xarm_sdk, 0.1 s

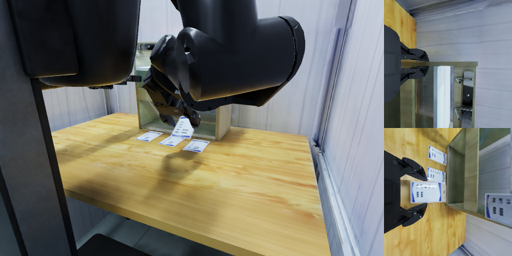R 267 -136 98, 67 3 -74, 5 -100 0, 73. L 434 179 238, 99 -1 -12, -2 -100 0, 13. Camera -373 -448 329, 87 39 -31, 41 -91 0
right.set_servo_cartesian([267.0, -136.2, 97.5, 179.8, -42.4, 2.8])
right.set_gripper_position(672)
left.set_servo_cartesian([434.1, 178.7, 238.3, -179.6, -83.4, -1.2])
left.set_gripper_position(122)

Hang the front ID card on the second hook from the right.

right.set_servo_cartesian([287.0, -132.8, 131.4, 179.8, -50.9, 6.8])
right.set_gripper_position(301)
left.set_servo_cartesian([433.8, 178.7, 238.3, -180.1, -83.4, -0.7])
left.set_gripper_position(0)
